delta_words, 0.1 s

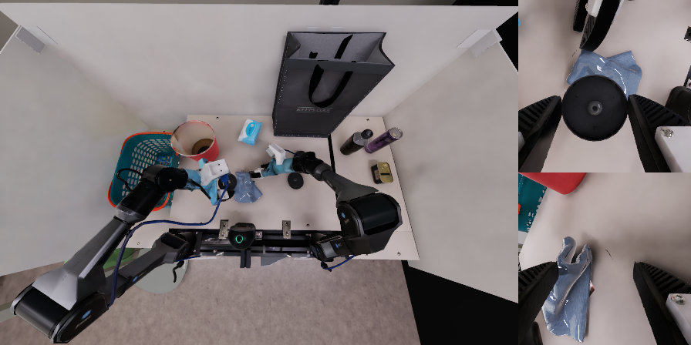R -7 646 202, -77 63 8, 57 62 54, 85. L -124 547 123, 44 89 15, 38 -4 -93, 72. Camera 690, 0 96 28, 100 0 0

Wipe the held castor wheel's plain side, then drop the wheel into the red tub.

R right 15 up 20 away 16 tipaway 1 cw 3 tipright 2 open 1 L left 22 up 39 away 46 tipaway 4 ccw 11 tipright 1 close 17
